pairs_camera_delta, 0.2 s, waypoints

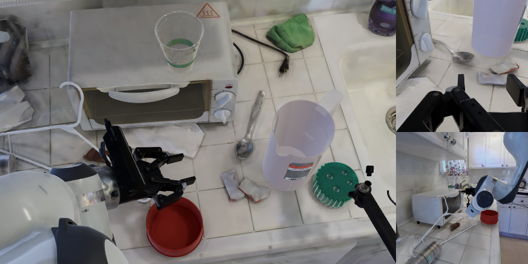R -28 79 1059, 84 -17 52, 43 79 -44, 56. Camera 1076, 0 -46 -89

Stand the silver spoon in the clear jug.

position x=+40 y=-13 z=+18 rotation rx=-2.2 ry=-7.2 rz=-4.2 grip=-1
